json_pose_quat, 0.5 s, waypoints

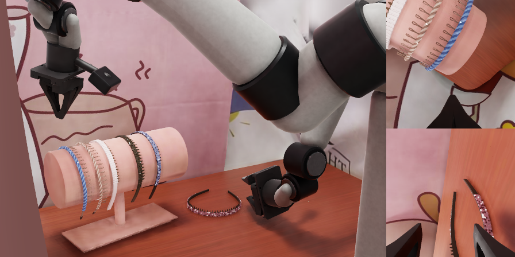R 447 -111 54, 96 -13 -26, -28 -10 -96, 44. L 538 288 282, 20 4 -98, -50 86 -7, 0. Camera -387 682 567, 76 -58 -31, -61 -80 0
{"right": {"position": [0.447, -0.111, 0.054], "rotation": [0.366, -0.562, 0.562, -0.484], "gripper": 0.044}, "left": {"position": [0.538, 0.288, 0.282], "rotation": [0.102, -0.263, 0.959, -0.006], "gripper": 0.000}}

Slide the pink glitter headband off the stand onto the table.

{"right": {"position": [0.431, -0.113, 0.101], "rotation": [0.368, -0.563, 0.557, -0.487]}, "left": {"position": [0.537, 0.288, 0.281], "rotation": [0.106, -0.262, 0.959, -0.005]}}
